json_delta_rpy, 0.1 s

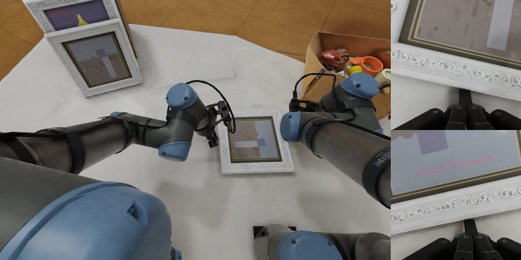R 382 -352 37, -1 16 -99, 98 -17 -4, 0. L 371 -65 32, 1 -37 -93, -97 -24 8, 0. Camera 72 0 745, 43 2 -91, 1 -100 -1

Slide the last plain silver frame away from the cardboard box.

{"right": {"position": {"x": 13.2, "y": 11.5, "z": -0.6}, "rotation": {"roll": -0.1, "pitch": 0.0, "yaw": 2.8}}, "left": {"position": {"x": -0.7, "y": 9.4, "z": 0.1}, "rotation": {"roll": -0.1, "pitch": 0.0, "yaw": 3.0}}}
